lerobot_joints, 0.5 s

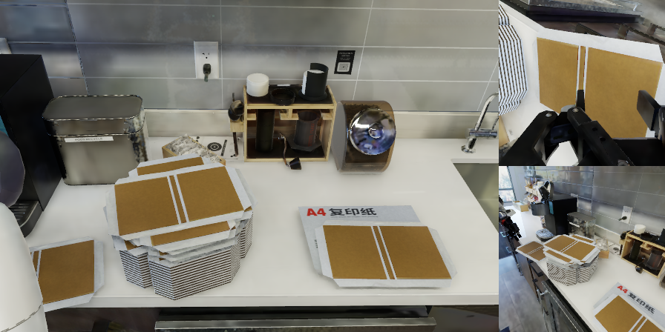R joints 17 31 47 -108 -50 89 62, 377 350 89, 22 -64 -73, -28 68 -68, 56. Camera -106 -212 777, 79 1 -62, 3 -100 2
{"j1.pos": 17.1, "j2.pos": 30.5, "j3.pos": 46.9, "j4.pos": -107.7, "j5.pos": -49.9, "j6.pos": 88.6, "j7.pos": 61.9, "grip.pos": 63}

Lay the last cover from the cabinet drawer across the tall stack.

{"j1.pos": 25.2, "j2.pos": 42.9, "j3.pos": 41.1, "j4.pos": -100.8, "j5.pos": -54.6, "j6.pos": 88.0, "j7.pos": 69.8, "grip.pos": 62}
